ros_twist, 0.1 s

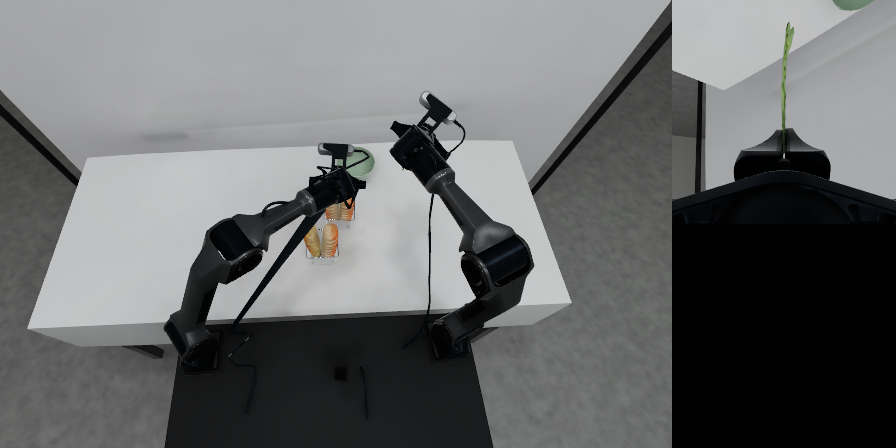R 410 -257 395, 67 -34 -66, 57 81 16, 0. L 402 -48 244, 63 -1 -78, 10 99 6, 1. Camera -190 -13 1071, 48 -3 -87, -5 -100 1

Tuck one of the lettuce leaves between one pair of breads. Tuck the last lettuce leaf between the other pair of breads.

right_twist: {linear: {x: 0.000, y: 0.000, z: -0.004}, angular: {x: 0.00, y: 0.00, z: 0.00}}
right_gripper: {position: 0.000}
left_twist: {linear: {x: 0.001, y: -0.007, z: -0.123}, angular: {x: 0.00, y: 0.00, z: 0.00}}
left_gripper: {position: 0.000}
